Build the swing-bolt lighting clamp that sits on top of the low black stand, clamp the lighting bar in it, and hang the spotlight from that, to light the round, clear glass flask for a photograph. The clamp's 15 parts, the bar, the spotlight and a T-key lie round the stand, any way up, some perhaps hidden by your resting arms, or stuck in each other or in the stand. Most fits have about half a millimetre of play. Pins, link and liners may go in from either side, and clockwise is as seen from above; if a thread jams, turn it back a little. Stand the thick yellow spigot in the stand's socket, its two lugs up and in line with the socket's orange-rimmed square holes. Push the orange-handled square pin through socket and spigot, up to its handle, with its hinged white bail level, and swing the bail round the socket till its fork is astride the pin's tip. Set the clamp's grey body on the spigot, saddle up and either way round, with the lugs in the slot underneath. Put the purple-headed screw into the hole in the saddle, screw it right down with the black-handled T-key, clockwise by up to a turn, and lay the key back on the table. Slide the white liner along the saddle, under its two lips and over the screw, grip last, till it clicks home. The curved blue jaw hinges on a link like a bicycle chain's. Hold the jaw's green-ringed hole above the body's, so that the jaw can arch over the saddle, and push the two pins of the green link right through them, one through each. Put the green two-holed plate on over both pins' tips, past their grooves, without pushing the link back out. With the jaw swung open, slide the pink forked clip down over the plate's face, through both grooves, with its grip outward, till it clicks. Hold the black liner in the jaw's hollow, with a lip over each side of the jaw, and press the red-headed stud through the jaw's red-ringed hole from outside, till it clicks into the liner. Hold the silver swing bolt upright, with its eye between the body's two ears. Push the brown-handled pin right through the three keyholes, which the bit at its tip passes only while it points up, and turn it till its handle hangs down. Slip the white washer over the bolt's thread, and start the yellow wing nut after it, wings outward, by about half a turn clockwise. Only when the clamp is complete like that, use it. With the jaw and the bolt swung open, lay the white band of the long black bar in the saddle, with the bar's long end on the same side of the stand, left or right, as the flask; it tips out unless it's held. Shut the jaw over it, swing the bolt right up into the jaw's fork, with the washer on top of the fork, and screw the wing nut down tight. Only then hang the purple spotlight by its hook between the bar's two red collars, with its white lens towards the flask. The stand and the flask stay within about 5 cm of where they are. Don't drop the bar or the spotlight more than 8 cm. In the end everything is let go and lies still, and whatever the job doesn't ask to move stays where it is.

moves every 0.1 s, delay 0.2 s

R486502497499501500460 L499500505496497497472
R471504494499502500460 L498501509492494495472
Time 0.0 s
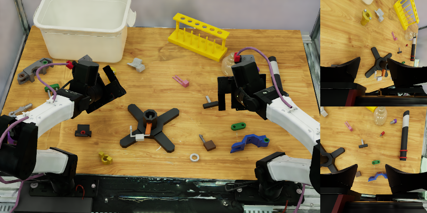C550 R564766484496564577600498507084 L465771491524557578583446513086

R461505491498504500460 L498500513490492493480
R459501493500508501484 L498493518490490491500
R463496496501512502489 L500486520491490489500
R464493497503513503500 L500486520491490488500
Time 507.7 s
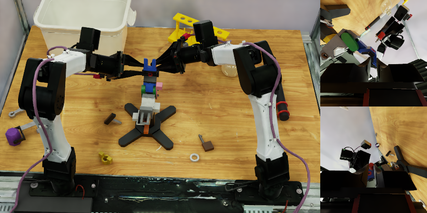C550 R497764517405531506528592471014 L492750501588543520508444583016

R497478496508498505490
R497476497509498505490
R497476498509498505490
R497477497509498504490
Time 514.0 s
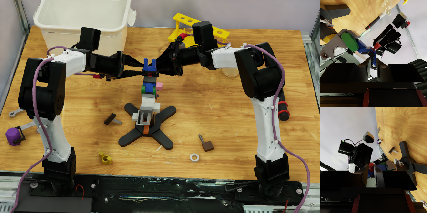C550 R495758511403526504524594478014 L492750501588543520508444583016

R500500499
R500500498
R500499496
R499499496
R499500497
hold
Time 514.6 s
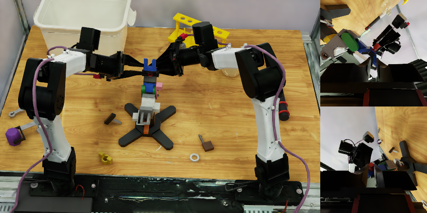C550 R495758510404526505524594478014 L492750501588543520508444583016

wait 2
R498499494499497501490 L499500504500498501490
R497498488498495502490 L497500507501497501490
R495496483497493502490 L496501510502496502490
R494495479496490503490 L496501512503495502490
R493494475496489503490 L495501515504494503490
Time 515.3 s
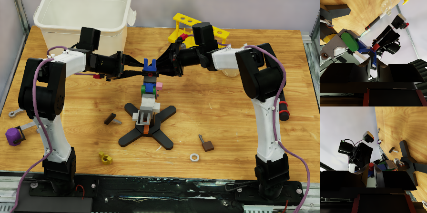C550 R495758510404526505524594478014 L492750501588543520508444583016

R493494473495487503490 L495501516505494503490
R492493470495486504490 L495502518505493503490
R492493467494485504490 L494502520506492504490
R492493468494485504490 L494502521506492504490
R491492465494484504490 L493502522507491504490
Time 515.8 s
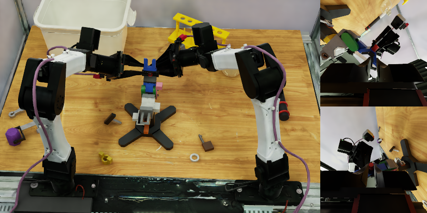C550 R495757509403525503524594478014 L492750501588543520508444583016

R491492464494484504490 L493502523507491505490
R491492464494484504490 L493503523507491505490
R491492464494484504490 L493503523507491505490
R491492464494484504490 L493502523507491505490
R491492464494484504490 L493502523507491505490
R491492464494484504490 L493502523507491505490
R491492464494484504490 L493502523507491505490
R491492464494484504490 L493503523507491505490
R491492464494484504490 L493502523507491505490
R491492464494484504490 L493503523507491505490
R491492464494484504490 L493503523507491505490
R493494472495487503490 L495502518505493504490
R496495481497491503490 L497502512504495503490
R497497487498494502490 L499501508503497502490
R498498492499496501490 L500501505502498501490
R499498494499497501490 L500501504501499501490
R499499498500499500490 L500500502
R500500501500500500490 L501500500500500500490
R501501503501501500490 L501500498499501500490
R501501506501502499490 L501500497
R502502508502503499490 L501500496499502499490
R503502511502505499490 L502500495498502499490
R503503512502505499490 L502500494498502499490
R502503512502505499490 L502500494498502499490
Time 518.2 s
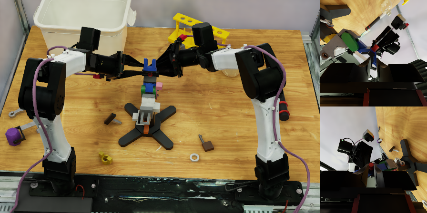C550 R495757509403525504524594478014 L492750501588543520508444583016

R502502510502504499490 L502500494498502499490
R501502510502504499490 L502500494498502499490
R501502510502504499490 L502500494498502499490
R501503510502504499490 L502500494498502499490
R501502510502504499490 L502500494498502499490
R501502509502504499490 L502500495498502499490
R501502509502504499490 L502500495
R501502509502504499490 L502500495
R501502509502504499490 L501500495
R501502508502503499514 L502500495
R501502509502503499514 L502500496
R501502509502503499513 L502500496
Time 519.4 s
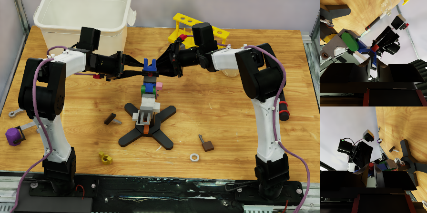C550 R495758510404526506524595478020 L492750501588543520509445583016

L501500497
R500500496498497501500 L501500497
R500500494498496501500 L501500497
R500500494498496501500 L501500497
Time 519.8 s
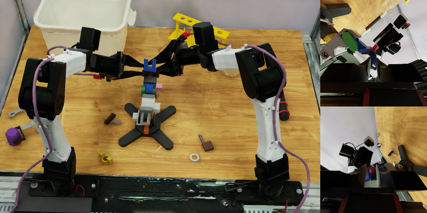C550 R495758513404527511524595480027 L492750500588543519509445583016

R500500494498496501500 L501500497
R500500495498497501500 L501500497
R500502496498498500500 L501500497
R500504497 L501500497
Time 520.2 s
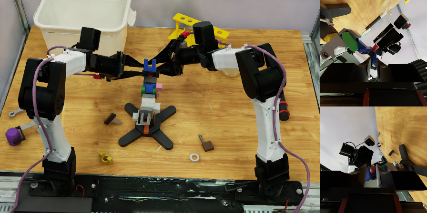C550 R495757512404526510524595480027 L492750500588543519509445583016

R500504498 L501500497
R500504499 L501500497
R500504500 L501500497
R500503500 L501500497
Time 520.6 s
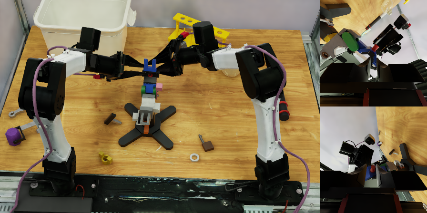C550 R495757511404526508524595480027 L492750500588543519509445583016

R500503500 L501500497
R500502500 L501500498
L501500498
L501500498
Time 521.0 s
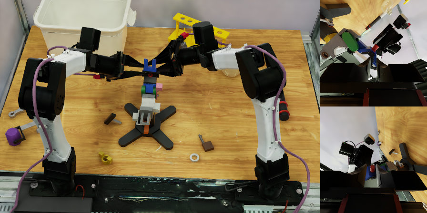C550 R495757511404526508524595479027 L492750500588543519509445583016

L501500498
R501503509500500500509 L500500500
R502504518500500500509 L499500502500500500490
R505506531500500500506 L499500502
R509506538500500499500 L499500502
R519509517495502494500 L499500502
R526512493489505489500 L499500502
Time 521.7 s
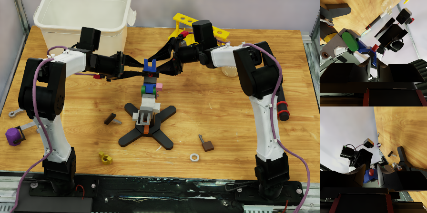C550 R496760520404527509524594478036 L492750500588543519509444583016

R522510480489504490500 L499500502
R523507471488505488500 L498501507494497500490
R525501469490506487500 L497503511489495501490
R523499473493506488500 L496503512488495501490
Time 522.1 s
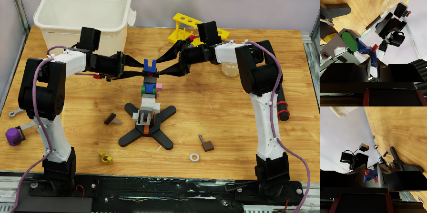C550 R502767518407537508532588465036 L492750500588543519509445583016

R527502472491508487500 L496504512484495501490
R529507471490509485500 L496505512482496501490
R526509473490508487500 L496505511484496501490
R528509471489508486500 L497506511483497501490
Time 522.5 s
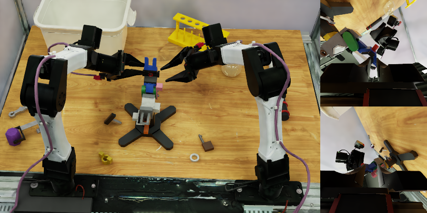C550 R509768510413548509539580455036 L493751502587546515509455589016

R529509470489508485500 L497506511482497502490
R525508472490507487500 L496505511484497502490
R528509469488507485500 L496506510483496502490
R530511467487508484500 L496506510483496502490
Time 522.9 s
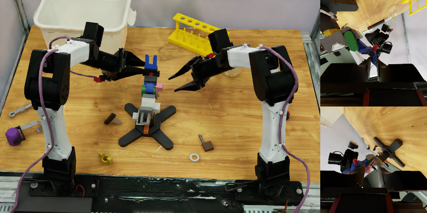C550 R517772502421560508545568442036 L493752505587549506510471595016

R527511470489507486500 L496505510485496502490
R529512467487508485500 L496506511483496502490
R530513466486508484500 L496507510482497502490
R527511470488507486500 L495506510485497501490
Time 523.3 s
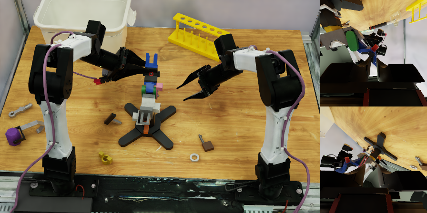C550 R523775495428569506549557434036 L493754506586551501510482598016

R530512466486508485500 L495507509484497501490
R531513464485509484500 L496507508483497502490
R527512467487508486500 L496506509486497502490
R529513464485509484500 L496507508484497502490
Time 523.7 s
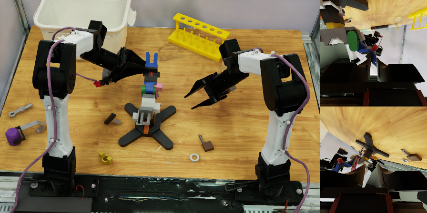C550 R530778488437578502551543426036 L493756508585551493510497599016

R531514463484510483500 L496507508484497502490
R528512467485509485500 L496506508485497502490
R530512465485509485500 L495507507485497502490
R528511467486509486500 L495506507486497502490
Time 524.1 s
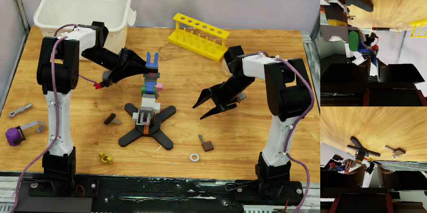C550 R538782479447585496551527418036 L493758509585551485510512599016

R528512466486509486500 L496506507486497502490
R522508471488507488500 L496505506489497502490
R518509476490506489500 L495504506491497502490
R514511479491505491500 L495503505492497502490
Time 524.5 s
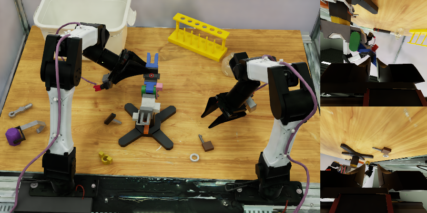C550 R544785473456589490548514413036 L493760510584550479509525596016

R513512479492505492500 L496503506492497502490
R512511481492505493500 L496503506492497501490
R512509483493505493500 L496503505493497501490
R511508485494504493500 L496503505493497501490
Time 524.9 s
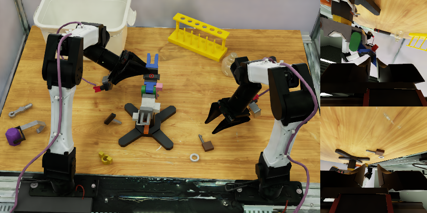C550 R546788470460591487547508412036 L493761510584550477509530595016

R511509484494504494500 L496503505493497501490
R510509484494504494500 L496503505493498502490
R509507486495504494500 L496502505494498501490
R507505489496503495500 L496501505496498501490
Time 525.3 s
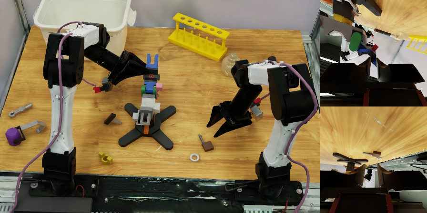C550 R548790468462591484545503411036 L493761511584548474508535593016

R506503491497503496500 L496500505498498501490
R506502491497503496500 L496500505
R506502491497503496500 L496500504
R506502491497503496500 L497500503
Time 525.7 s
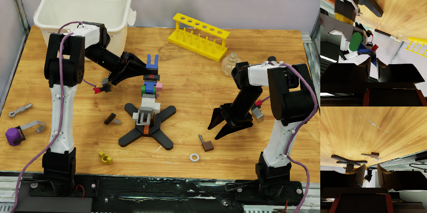C550 R548790467463592484545503411036 L493762511583548473508537592016

R505501492497502497500 L497500503
R503500494498501498500 L498499503
R502499496 L498499503
R501500497 L498499503
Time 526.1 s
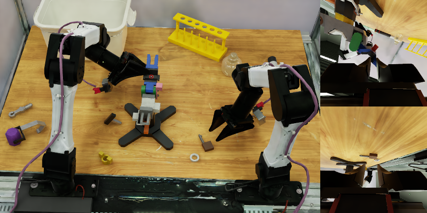C550 R549791466465592484543500410036 L493762511583548473508538592016

R500500497 L498499503
R500500498 L498499503
L499499502
hold
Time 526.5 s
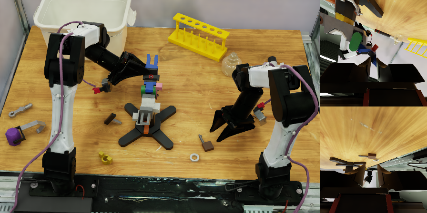C550 R550791465466592483543499410036 L493762511583548473508538592016

hold
hold
R500499501500500501516 L501499501501500500516
R500499501500500501516 L501499501501500499516
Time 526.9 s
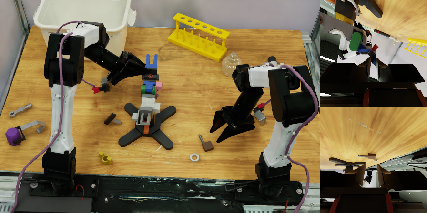C550 R550791465466592482543498410036 L493762511583549473507538592016

R500499501500500501512 L500499501501500500515
L500499500
L501499500
hold
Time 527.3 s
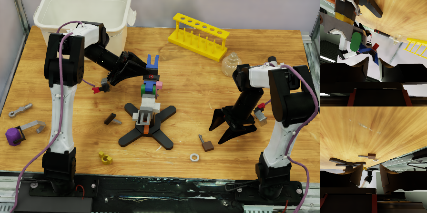C550 R550791465466592482542498409051 L493762511583549473507539592031

hold
R495508498498504500500
R491514496497507500500
R489519495496509500500
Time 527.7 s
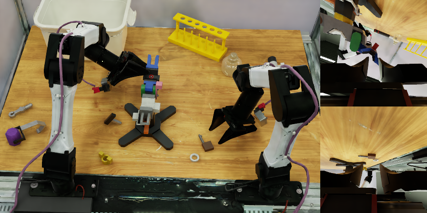C550 R550791465466592482542498409051 L493762512583549474507538592031

R488520497497510500500
R490515502498508500500
R492514504499506500500
R493513505500503500500
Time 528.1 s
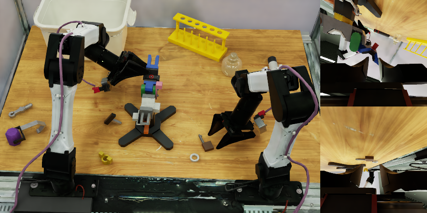C550 R548796462465592481534494406051 L493762512583549474507538592031

R494515502
R494515501
R494515501
R494515501
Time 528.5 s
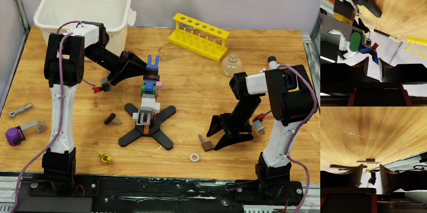C550 R548798463465592482533494406051 L493762512583549474507538592031

R495512501
R495509501
R496506501
R496505501
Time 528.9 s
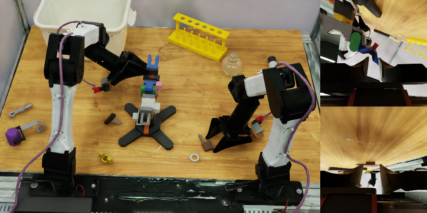C550 R547800463465592482533494406051 L493762512583549474507538592031

R496505500
R496505500
R497505500
R498503500
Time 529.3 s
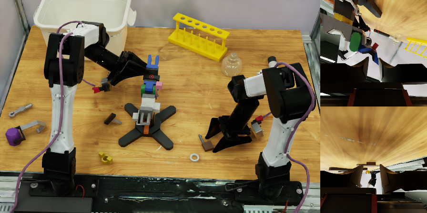C550 R547801463465592483533495406051 L493762512583549474507538592031

hold
hold
hold
hold
